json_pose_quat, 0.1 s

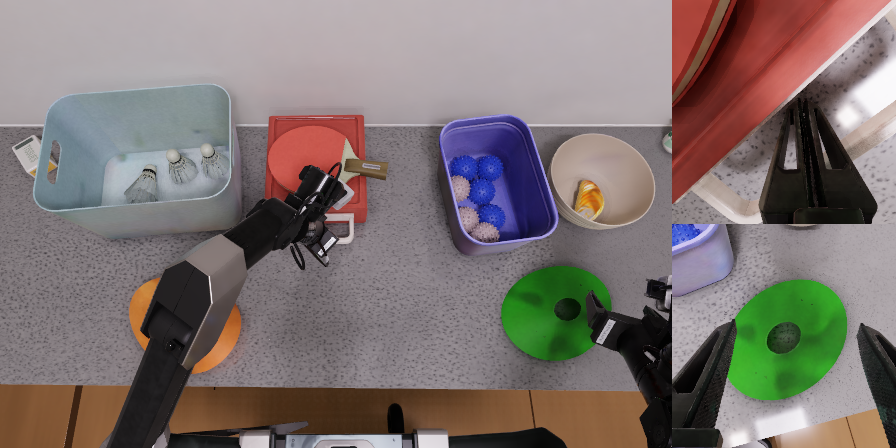R 248 -403 209, 71 -20 -67, -27 -96 0, 74. L 432 46 30, 30 -17 -94, -68 -73 -9, 4. Camera 121 6 873, 36 0 -93, 0 -100 0
{"right": {"position": [0.248, -0.403, 0.209], "rotation": [0.056, 0.906, -0.125, 0.400], "gripper": 0.074}, "left": {"position": [0.432, 0.046, 0.030], "rotation": [0.023, 0.913, -0.369, 0.174], "gripper": 0.004}}

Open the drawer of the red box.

{"left": {"position": [0.422, 0.045, 0.029], "rotation": [0.023, 0.914, -0.367, 0.172], "gripper": 0.003}}
